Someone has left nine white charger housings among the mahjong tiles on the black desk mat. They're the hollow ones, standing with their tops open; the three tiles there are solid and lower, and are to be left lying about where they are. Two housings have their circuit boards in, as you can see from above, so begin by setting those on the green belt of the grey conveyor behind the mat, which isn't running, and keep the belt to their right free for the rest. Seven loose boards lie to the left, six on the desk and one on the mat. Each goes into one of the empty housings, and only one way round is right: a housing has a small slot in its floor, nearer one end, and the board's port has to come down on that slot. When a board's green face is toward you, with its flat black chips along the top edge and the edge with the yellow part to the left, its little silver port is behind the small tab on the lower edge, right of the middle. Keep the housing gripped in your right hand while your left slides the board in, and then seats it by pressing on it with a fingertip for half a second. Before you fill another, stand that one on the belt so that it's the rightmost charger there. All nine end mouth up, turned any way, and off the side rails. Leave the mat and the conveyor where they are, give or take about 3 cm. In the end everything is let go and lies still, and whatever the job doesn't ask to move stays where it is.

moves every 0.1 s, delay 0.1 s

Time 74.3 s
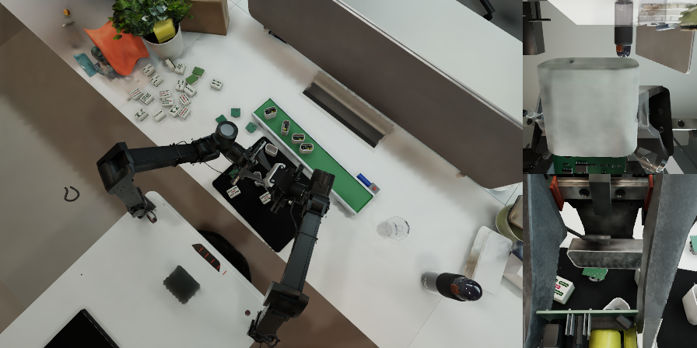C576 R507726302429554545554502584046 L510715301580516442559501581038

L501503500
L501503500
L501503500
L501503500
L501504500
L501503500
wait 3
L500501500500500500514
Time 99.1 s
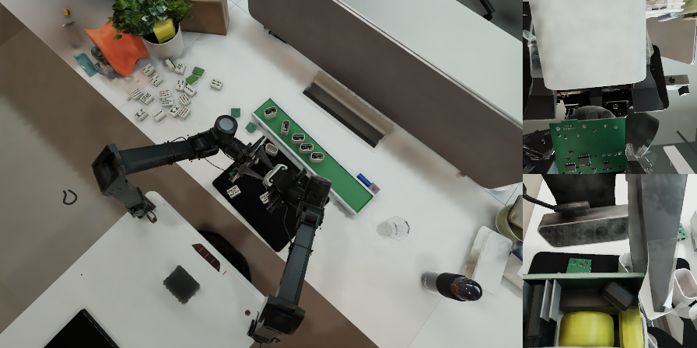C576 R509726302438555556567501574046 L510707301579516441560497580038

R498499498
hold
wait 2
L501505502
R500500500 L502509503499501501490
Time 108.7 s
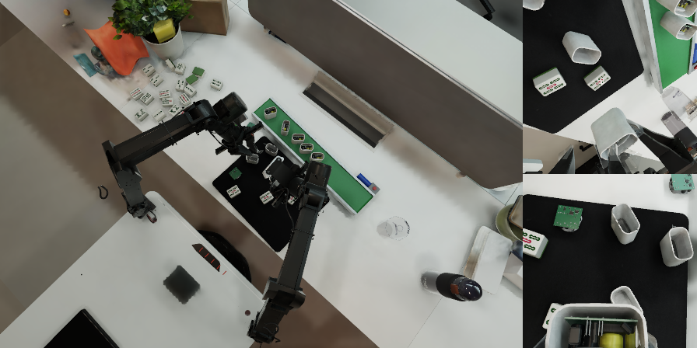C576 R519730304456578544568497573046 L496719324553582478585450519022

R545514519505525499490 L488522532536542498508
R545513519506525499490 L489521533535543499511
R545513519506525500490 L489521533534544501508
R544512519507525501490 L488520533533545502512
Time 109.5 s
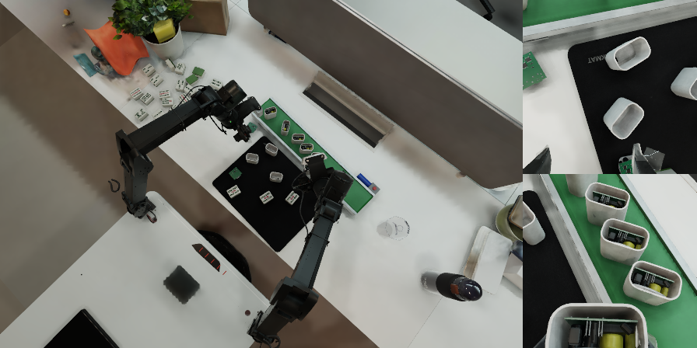C576 R548741316488567573597494522046 L487734349538593498536483408051

R545516518510524504490 L487520532525550510500
R534517514508518502490 L487521532523550511500
R523520509506512501490 L487520532522551512500
R511515504503506500490 L487520533520552513500
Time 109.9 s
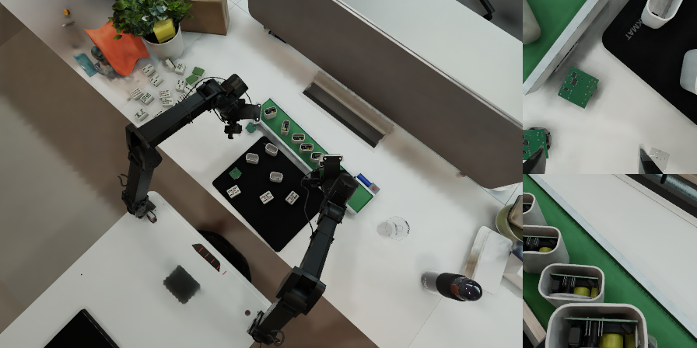C576 R560748321501560580600498500046 L483741361527596506476513404054

R504507503501502500490 L487520532518552515500
R503501503 L487521532515552516500
R504500502 L487521531514553517500
R504501502 L486520529511551518500
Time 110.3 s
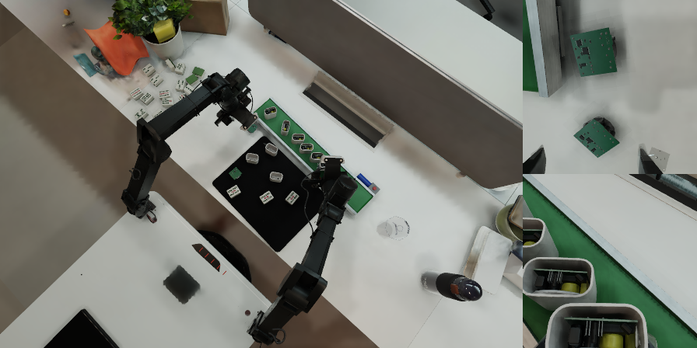C576 R560750321501560580600499500046 L480748374515598512421520443054

R503501502 L486519529509550518500
R503501503 L488516522506540515500
R504501502 L490513515503530513500
R504501502 L496506507501517506500
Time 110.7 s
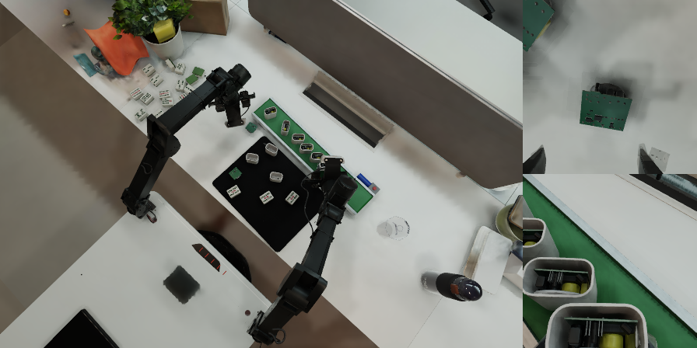C576 R560750321501560580600499500046 L477753383505599516401507490054

R503501502 L500504501499507502500
R503501502 L500503500
R504501502 L499503499
R504501502 L498504498
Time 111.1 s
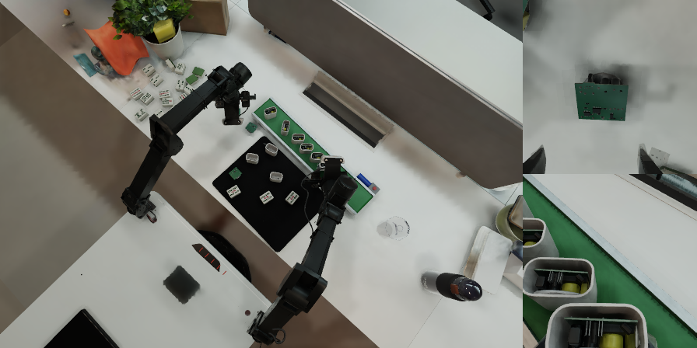C576 R560750321501560580600499500046 L477753384505598517400506496054

R504501502 L498504498
R503501502 L498504499
R503501502 L499503499
R504500502 L499503499
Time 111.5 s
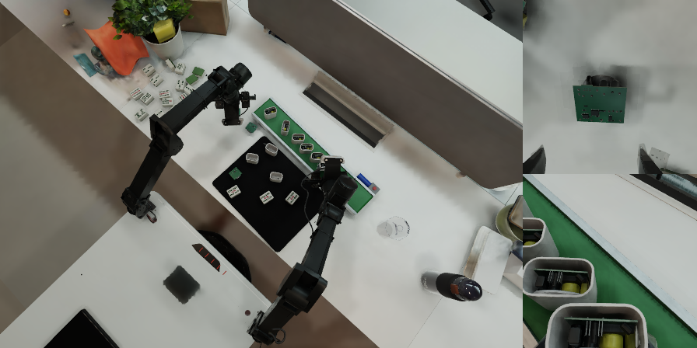C576 R560750321501560580600499500046 L477753384505599516400506496054

R504500502 L499503499
R503500502 L499503499
R503501502 L499503499
R503501502 L499503499
R503501502 L499503499
R504500502 L499503499
R504500502 L499503499
R503500501 L498504499
R503500501 L498504498
R505504501500503499490 L498511499498501501500
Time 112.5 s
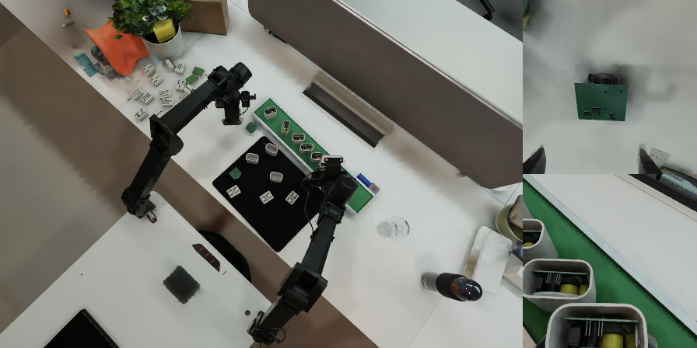C576 R560750321501560580600499500046 L477753384505599516400505496054

R507507501501504498490 L499517500497502502500
R506511500501504498490 L499520500496502503500
R504513499 L497523499495501504500
R502509499499501500490 L496523498495501504500
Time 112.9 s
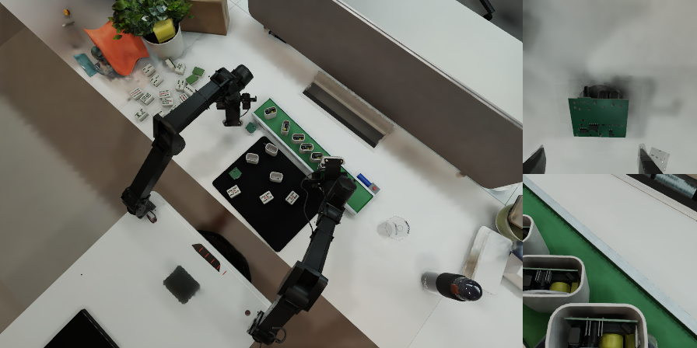C576 R561753321503559581600498497046 L477759384502599513400503497054

R500505499 L497521499496501503500
R500503499499500500520 L499513501497500501473
R500502500499500500520 L500506502499500500473
R500502500500500500513 L499502500499500500484
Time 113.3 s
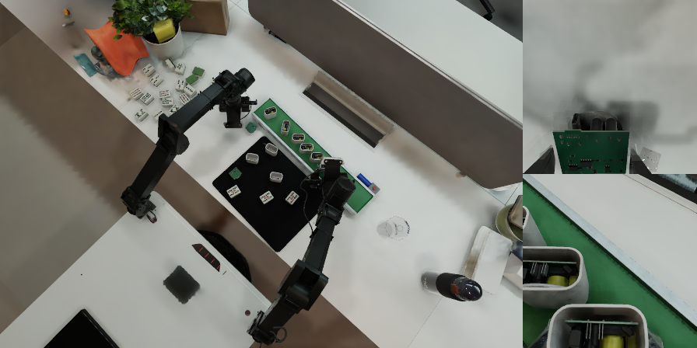C576 R561754321503560580600498497064 L477764384500599511400501497038

L499502499499500500490
R499491497499500500500 L500491499501499498490
R498481494498499500500 L501479500503499496490
R498465491 L502470496502490490490
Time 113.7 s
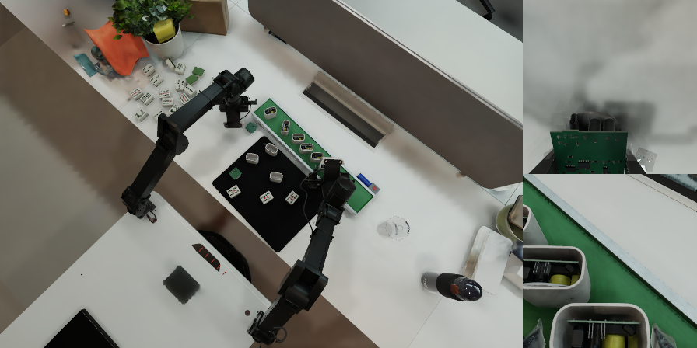C576 R560753320502561579600500498065 L477762384502599512400502496038

R499453490499501500500 L503467492501482486490
R490456487495503502500 L503475490498473483490
R481465485491505503500 L503484489496469483490
R462491484485506506500 L503487487492462480490
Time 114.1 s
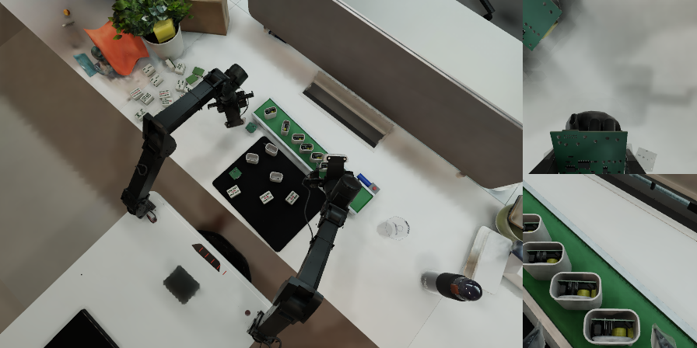C576 R557735316503563577600500496065 L477752380515598514407519468038

R445512485480506508500 L503485485489458478490
R438530486477507507500 L503482484486454476490
R440536486477508504500 L504481483483453475490
R445535487479509500500 L504482482481454475490
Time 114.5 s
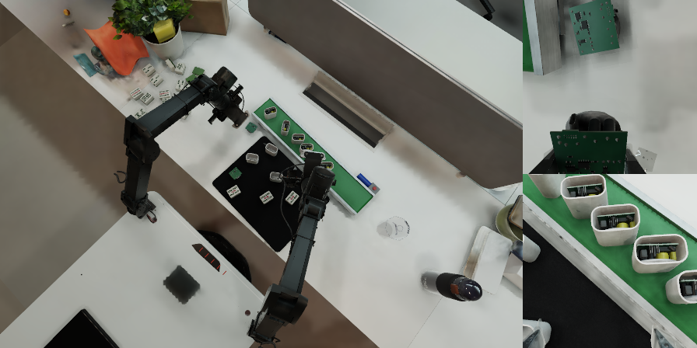C576 R533740313500580560599507491065 L476747373533594513446530421038

R449536487480508498500 L505482483479457476490
R463530489484507497500 L505485488482466481490
R476521492489506496500 L504488491486475485490
R491510496495504497500 L502494496492486492490
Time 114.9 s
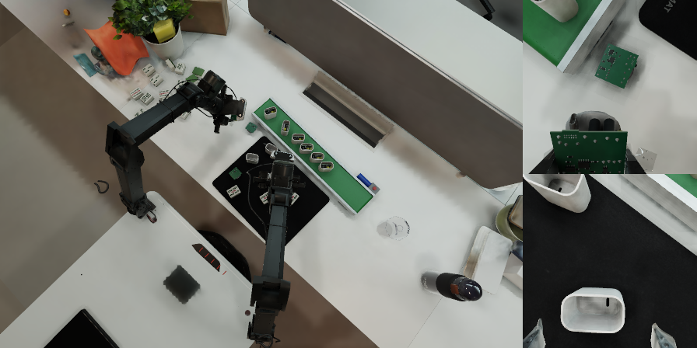C576 R515751310504590543599503485065 L476742367548587512494517402037

R500504499498502498500 L500498499497495497490
R503501499
R504502499
R504503498 L501498502
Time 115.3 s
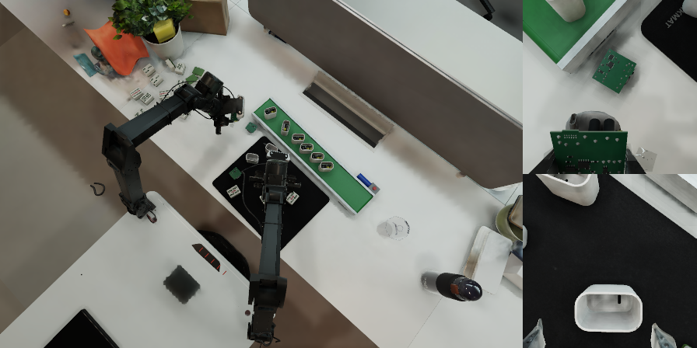C576 R514751310505590542599502484065 L476742366549587512498515401037

R504503498 L501498502
R504503498 L501498501
R504503498 L501498501
R504503498 L501498501
R504503498 L501498501
R503502497 L502498501
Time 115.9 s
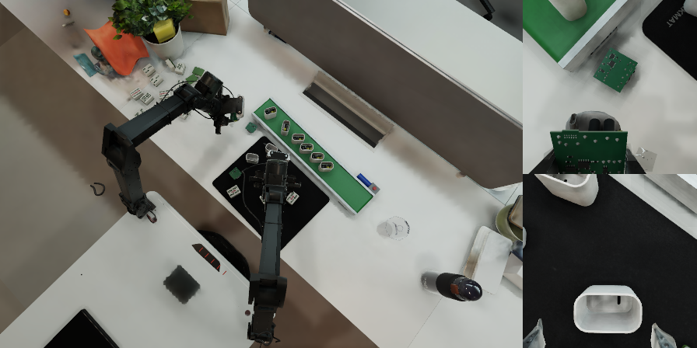C576 R514752310506591542599501484065 L475742367549587512499515401037

R501501498 L502498500
L502498500
L502498501
L502498500
R502509503500501500500 L503495496495493494490
R503518507501502500500 L505491493490487490490
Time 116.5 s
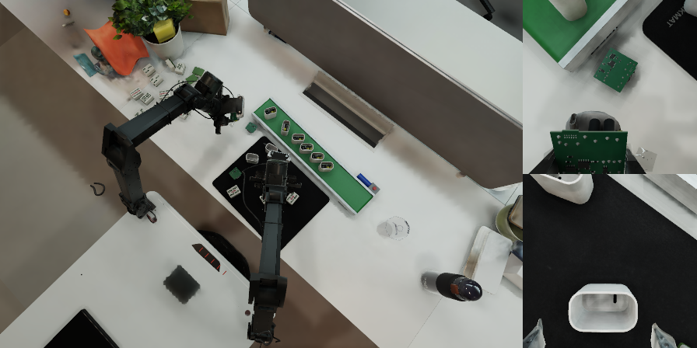C576 R515752310506591541599501483065 L475742366550586512502513401037

R503525510 L504486487481476484490
R504525510 L503483483474468480490
R502514506501500500470 L502481480467464478490
R500505501500500500470 L504480480464463478490
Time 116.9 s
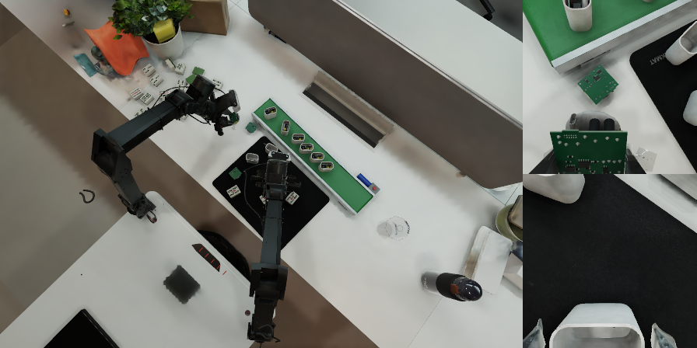C576 R516761312507591541598501482052 L476737359563577509537481409037

R499500500500499500483 L504480479461465479490
R500500500500500500490 L503480479459468480490
R501489498499501500490 L502480480456471481490
R502477496498503500490 L502481479455473482490
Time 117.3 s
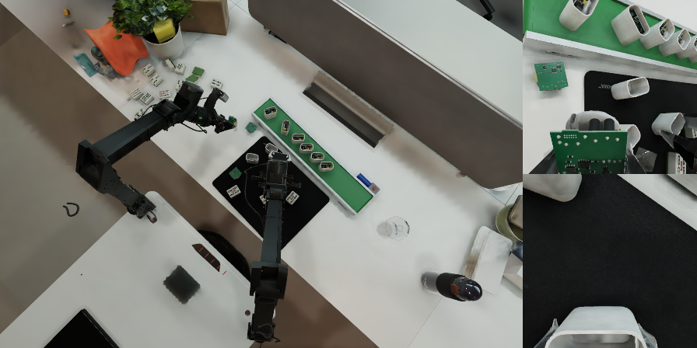C576 R516761312507591540598501481046 L476730351577563504558433453037

R501475485495518504490 L503480479454476484490
R500478474492533508490 L503480479453478485490
R500487465490545509490 L502480479452481487490
R498494460490551509490 L501480479451484488490
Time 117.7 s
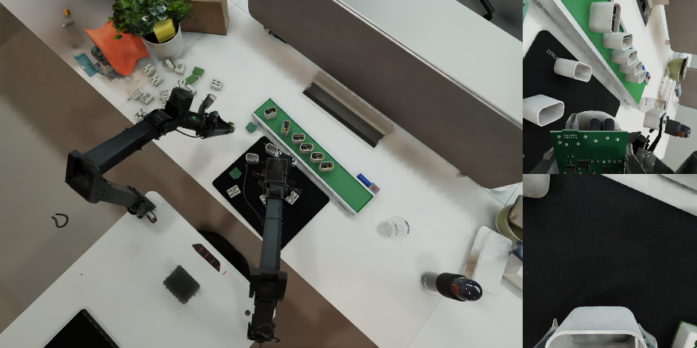C576 R516753305512595528586504449046 L476723342587548496548414517037

R498497459491554505490 L501480479451487490490
R499497459492555502490 L500481478451489492490
R500496460494555497490 L500481478451492494490
R501496460495554494490 L500481478451494496490
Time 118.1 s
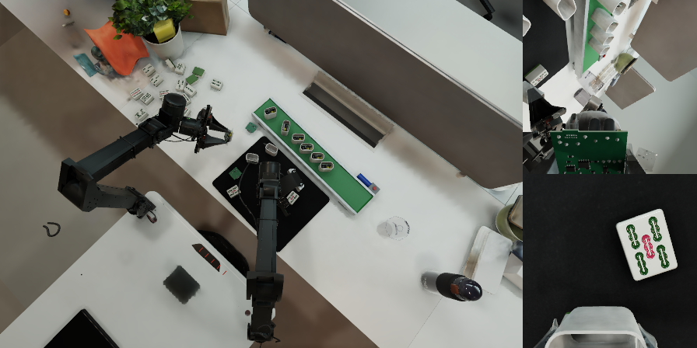C576 R516753291521598505535497406046 L476716334593533486533438571037

R501495460498553490490 L500482479451496498490
R501495460499551487490 L500482479451498500490
R501497464500545486490 L501486482460500501490
R501500466501540485490 L500489485469501502490
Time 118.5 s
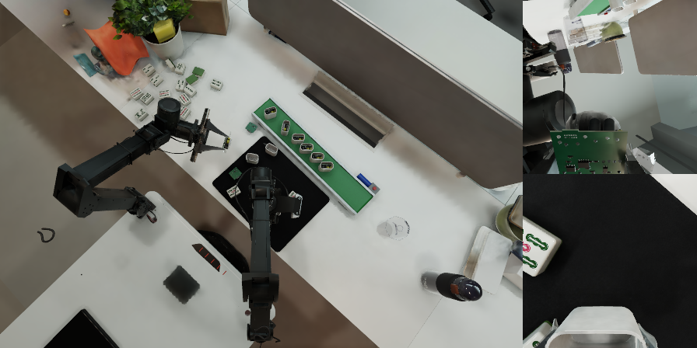C576 R516753279532594486472495404046 L475709326594521474529487595037

R502508480502526489490 L500495493483500502490
R502515492503515493490 L501499499493499501490
R501519498502506497490 L501502501
R500521499 L501502501
